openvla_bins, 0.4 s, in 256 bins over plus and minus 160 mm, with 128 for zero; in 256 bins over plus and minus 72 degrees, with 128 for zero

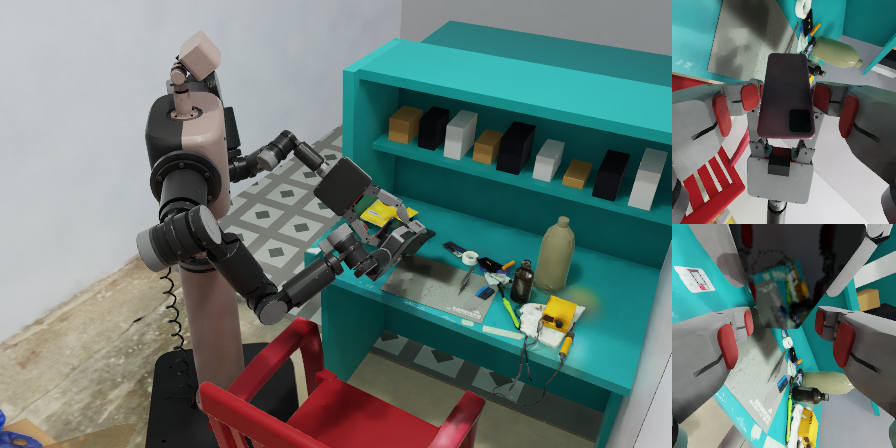R 210 51 1928, 34 -13 93, 58 -75 -32, 97. L 175 25 1925, 75 66 1, 63 -72 -29, 64. Camera 1294, 0 -83 -56

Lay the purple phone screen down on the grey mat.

129 128 128 127 128 127 255 128 129 128 127 127 128 35
